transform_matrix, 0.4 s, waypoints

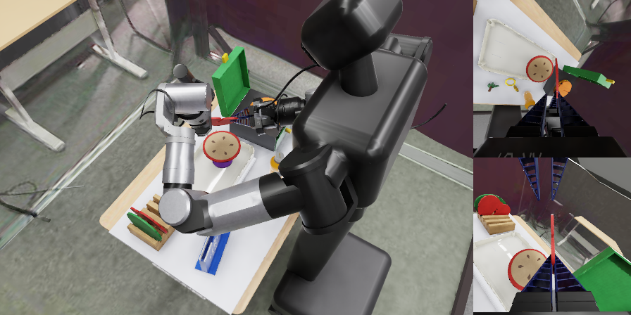R 367 -68 234, 84 48 -26, 54 -69 48, 6. L 396 25 310, 18 -45 -88, 52 -71 47, 25. Camera -57 585 1182, 29 -47 -84, -85 -53 0
right matrix: -0.051 0.543 0.838 0.367 0.546 -0.687 0.479 -0.068 0.836 0.482 -0.261 0.234; gripper: 0.006
left matrix: 0.837 0.518 0.176 0.396 0.537 -0.715 -0.449 0.025 -0.107 0.470 -0.876 0.310; gripper: 0.025

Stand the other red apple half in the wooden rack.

right matrix: -0.053 0.545 0.837 0.367 0.547 -0.686 0.481 -0.067 0.836 0.483 -0.262 0.235; gripper: 0.000
left matrix: 0.820 0.546 0.173 0.395 0.556 -0.687 -0.467 0.009 -0.137 0.479 -0.867 0.312; gripper: 0.026
